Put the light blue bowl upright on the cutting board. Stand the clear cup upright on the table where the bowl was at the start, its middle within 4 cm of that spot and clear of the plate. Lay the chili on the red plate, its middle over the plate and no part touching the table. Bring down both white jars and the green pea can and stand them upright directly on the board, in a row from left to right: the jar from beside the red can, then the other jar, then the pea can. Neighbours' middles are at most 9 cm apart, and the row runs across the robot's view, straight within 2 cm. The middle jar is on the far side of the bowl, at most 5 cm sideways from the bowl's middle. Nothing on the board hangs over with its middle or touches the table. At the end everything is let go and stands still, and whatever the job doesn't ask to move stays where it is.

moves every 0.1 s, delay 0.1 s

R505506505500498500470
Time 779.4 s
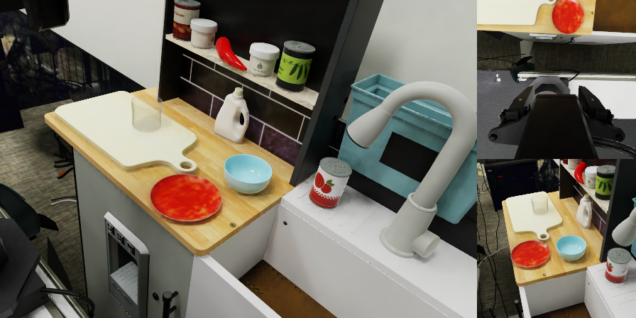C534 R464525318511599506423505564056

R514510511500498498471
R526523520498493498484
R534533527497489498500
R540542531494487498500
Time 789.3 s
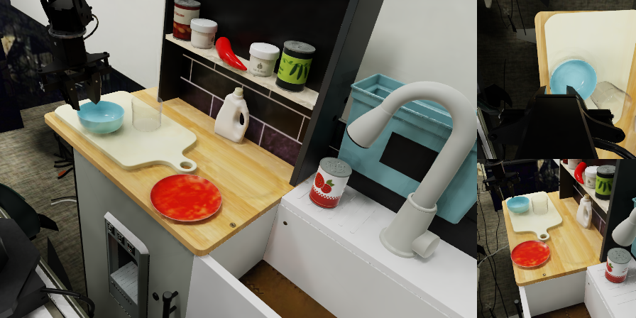C534 R456568370507599510435512425025

R539496509494485503500
R534500507494487503500
R528501505496490503500
R518500503497494503500
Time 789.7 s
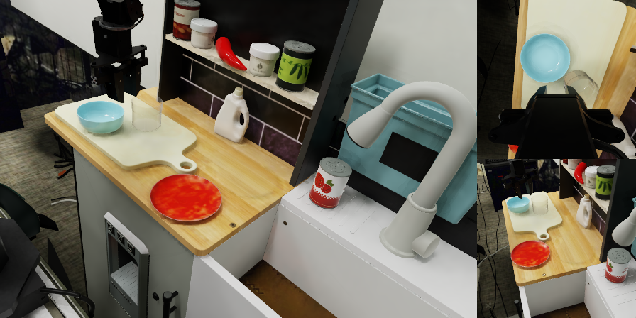C534 R469567374504600504454506412025

R512500501498497503500
R506499500499498502500
R503499499
hold
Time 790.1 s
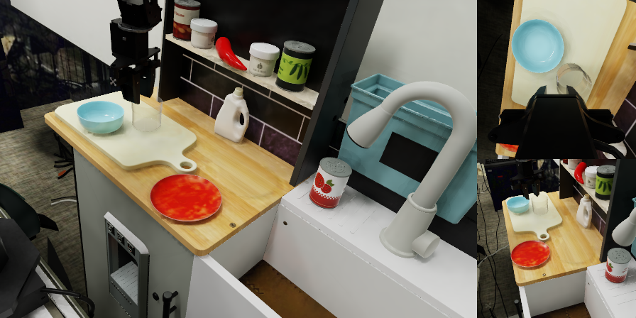C534 R472567374502600503456504410025

hold
hold
hold
hold
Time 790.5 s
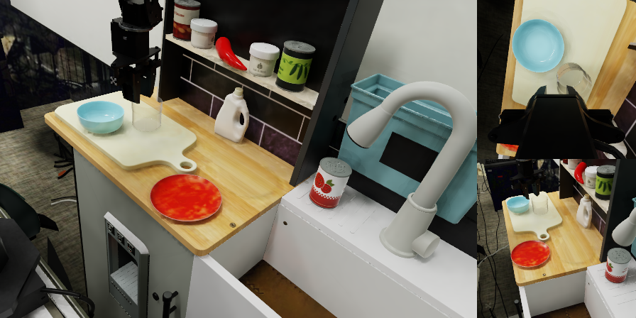C534 R472567374502600503456503410025

hold
hold
R500510500
R499520500
R499522499
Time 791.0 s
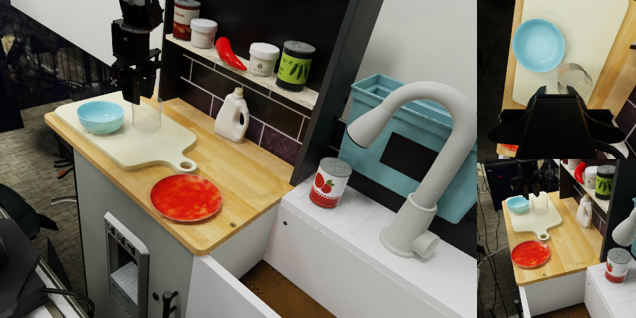C534 R472569375501600503456503410025

R499520500
R500512500
R499505500
hold
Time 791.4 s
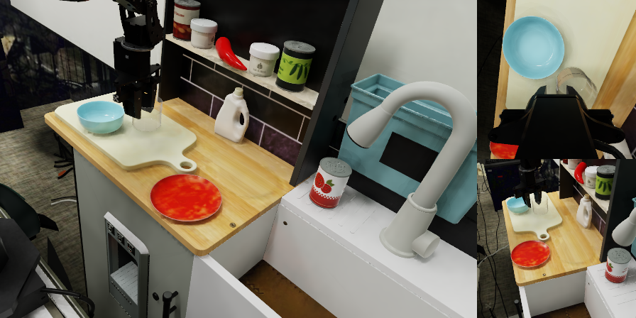C534 R472574375501600502456502410025

hold
R500501501501500500474
R500501501501500500474
R500501500500499500488
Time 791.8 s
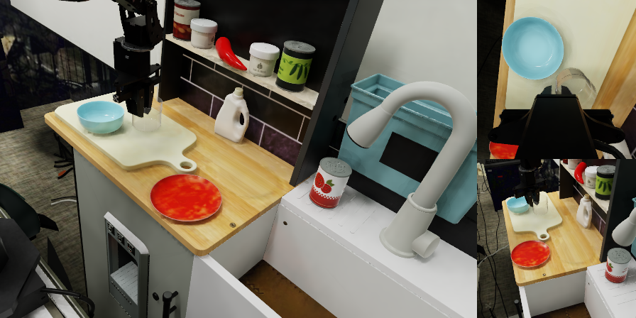C534 R472574375501600503456503410005

R500501500500500500495
R499500500500500500495
R500500500500500500495
R500489500
R501476501
R501474502
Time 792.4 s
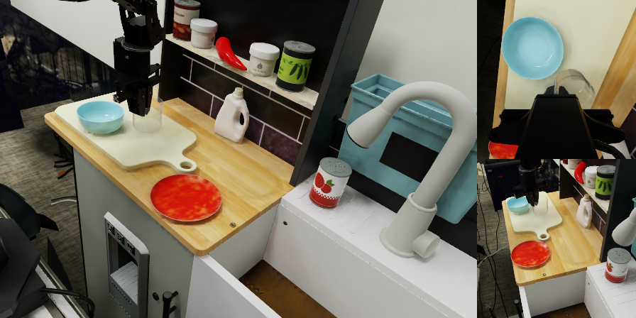C534 R472573374500600500456500410005

R501478500
R501484501
R501490501
R501494500
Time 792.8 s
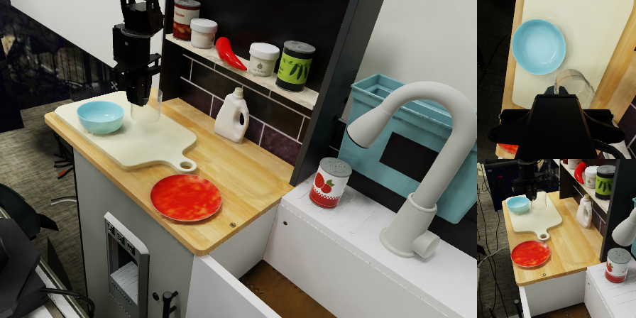C534 R472569374500600500456500410005

R500494500
R500494500
R500494500
R500496500
R500498500
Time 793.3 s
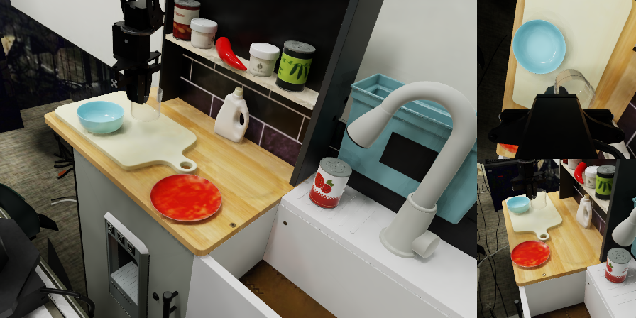C534 R472568374500600500456500410005

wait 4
R505501496500502499495
R510503492500503499495
R521505481500509500495
R531505473500515500495
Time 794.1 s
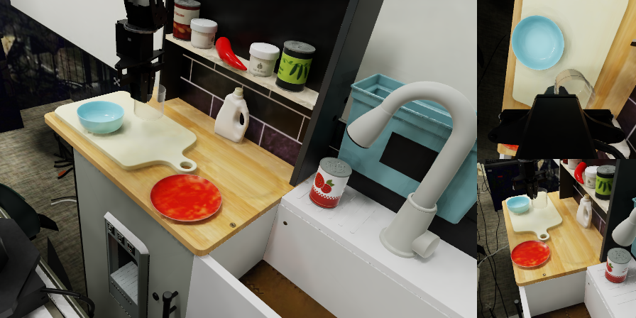C534 R475567372500600501452500412005

R541506465500520500495
R547506462501523500495
R553509463501525500495
R556511467501524499495
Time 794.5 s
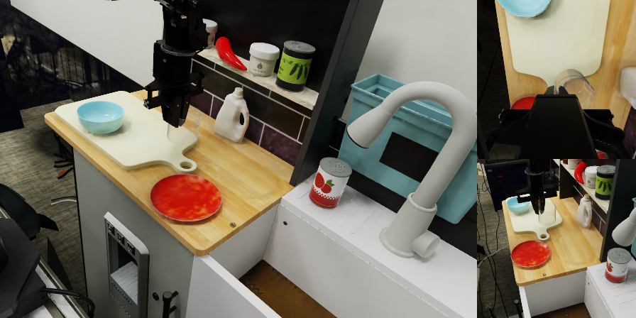C534 R493569358500600500429501430005

R550510474500520500496
R544511480500516500496
R530516487499510501496
R520519493499505501496
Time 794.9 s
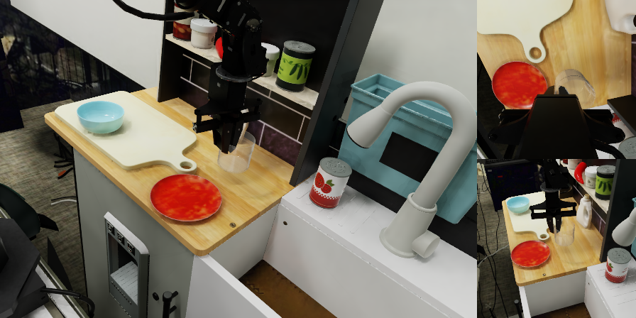C534 R509571350501600501416502446005

R509520496
R503519497
R500513498
R500507499
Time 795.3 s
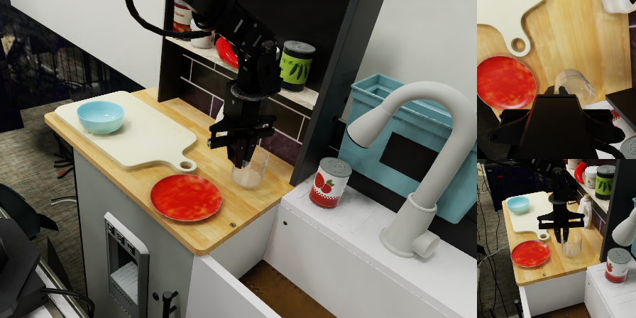C534 R512575350503600502414503448005

R500506499
R500506499
R500506499
R500504498
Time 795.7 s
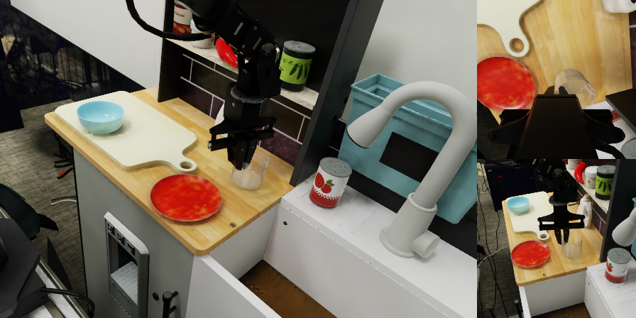C534 R512576350503600502414503448005

R500502499
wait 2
R500500501500500500536
R500500500500500500536
R500488501500500500525
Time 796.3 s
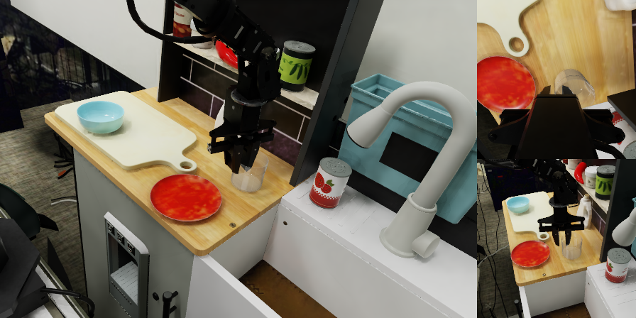C534 R512576350503600501414503449034

R500476502500500500506
R493462514501501496500
R485454526502502492500
R478446538505502488500
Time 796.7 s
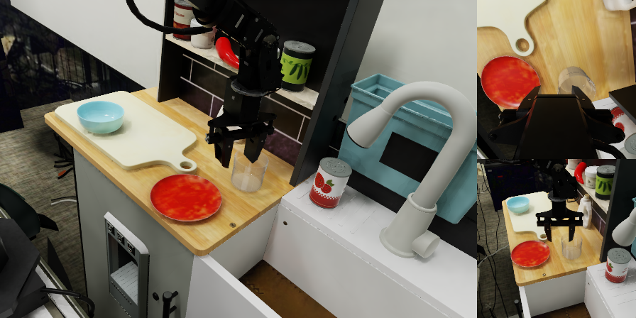C534 R510568352504600501412504453039

R472447547507501487500
R470448549508501487500
R470448549509502487500
R481463547508501491500
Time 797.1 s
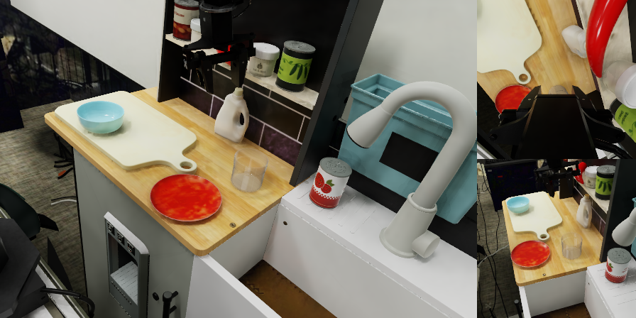C534 R501549371523597510412525460039

R493478544506500494500
R501491530502501498500
R505502518
R502502509
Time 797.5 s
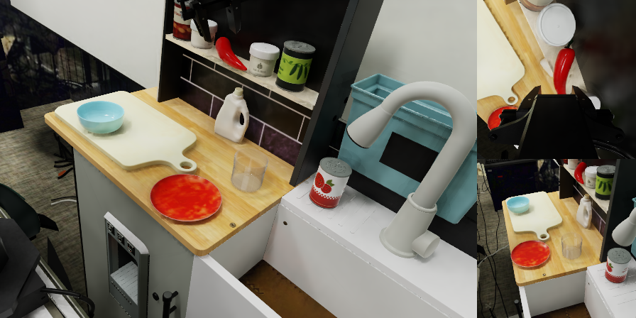C534 R501541384529594517414533462039

R499501503
R497499500
R497498500
R498499500
R497499501
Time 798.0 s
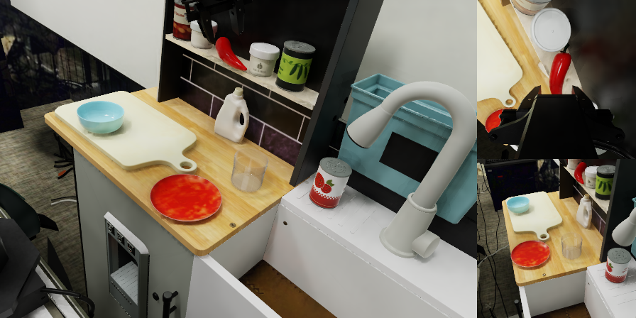C534 R501541384529594517414533462039

R498499500
hold
hold
hold
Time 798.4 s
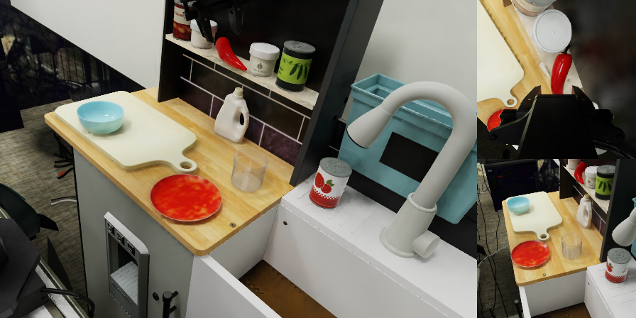C534 R501541384528595516413532462039

R503506500
R506511500
R509519501
R510523502
R507520502
R505515501
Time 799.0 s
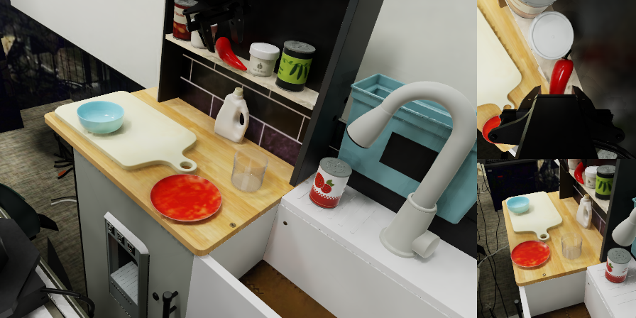C534 R502547387528595517414532461039

R505508500
R503504499
R503502499
R503502500
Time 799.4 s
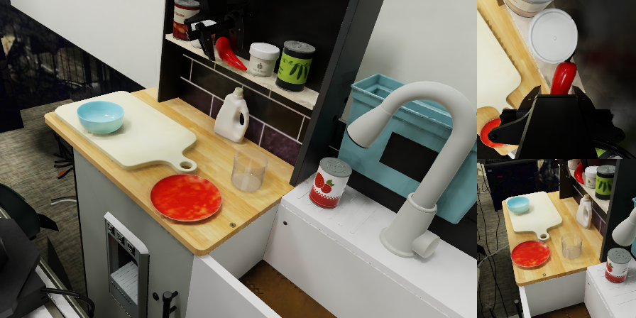C534 R502549387528595516414532461039

R503502499
R503502499
R502502500
R501502500
hold
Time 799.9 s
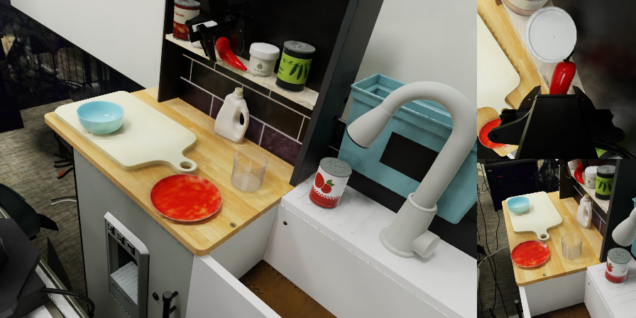C534 R503549387528594517414533462039

hold
hold
hold
R501499500501500499460
R500499500501499499460
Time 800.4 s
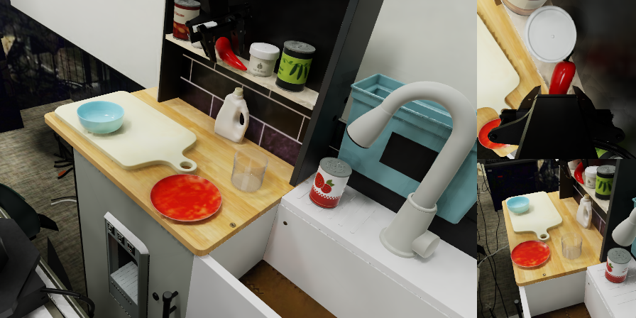C534 R503549387529594517414533462024

R500500499500500500476
R500500499500500500479
R500499499500500500479
R500499500500500500479
R499489498
R498478496
R494481489
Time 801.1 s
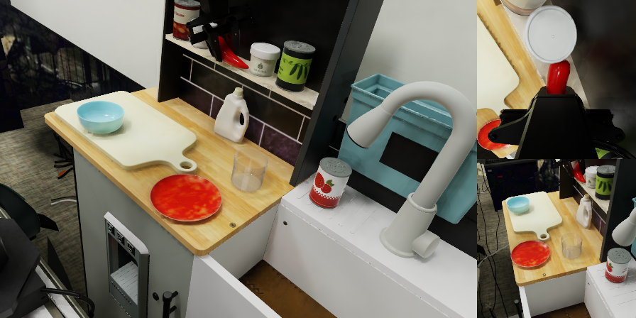C534 R503549386527595515413531461021

R490488482
R487488476
R485494472
R489494479
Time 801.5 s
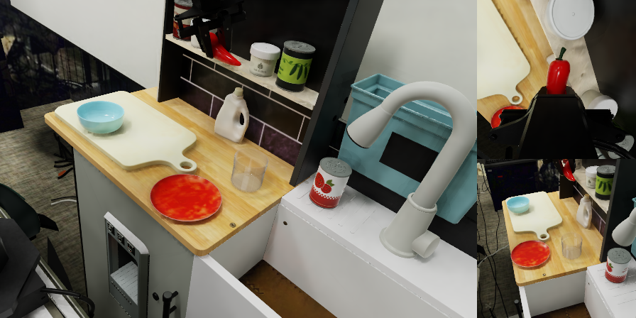C534 R498547377527595514413530461021

R493494488
R497495496
R498496499
R499496501
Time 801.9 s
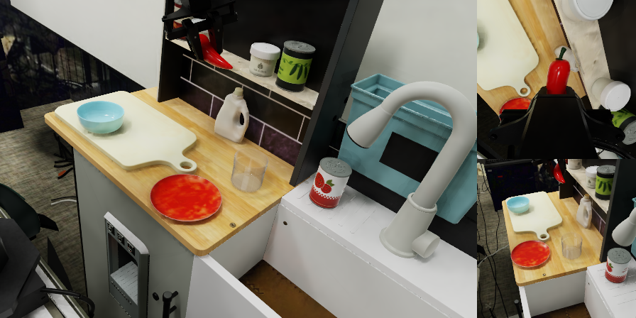C534 R497546374527595514413531462021

R500497501
R500496501
R500497501
R500498500
R500498501
hold
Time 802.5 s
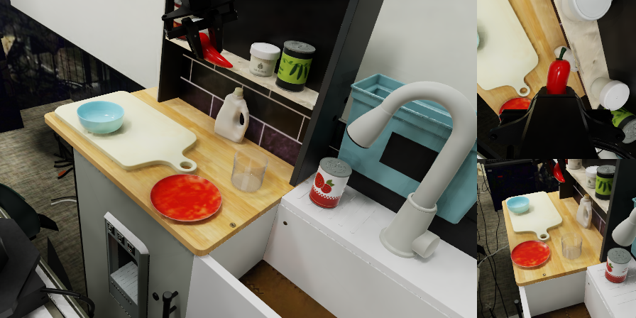C534 R497545374528595515413531461021

hold
R500504495500502500490
R500509489499505501490
R499520476498513502490
R500529466498520503490
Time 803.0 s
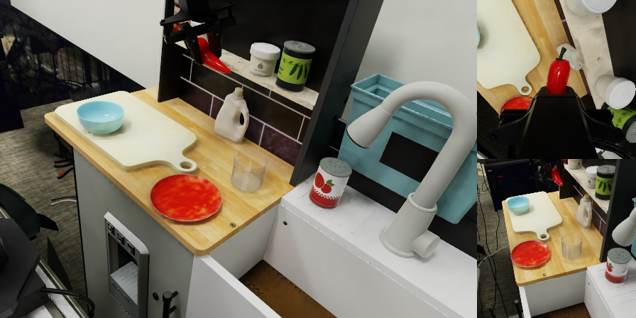C534 R496549369528595512410530468021

R500537455497526503490
R500541450497530503490
R499544449496530503490
R499545451496530502490
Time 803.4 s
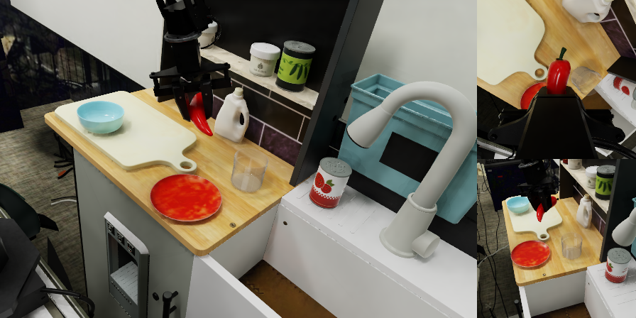C534 R497565351526596498404526505021

R498541463497520502490
R498537474497512502490
R499527485498506501490
R498521493498502502490
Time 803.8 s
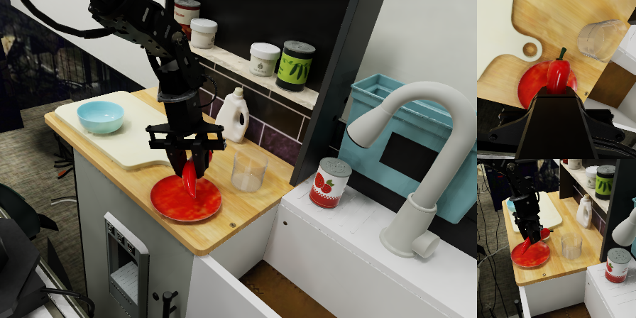C534 R497577341526596492407528524021

R499512497
R499506498
R499504498
R499504498
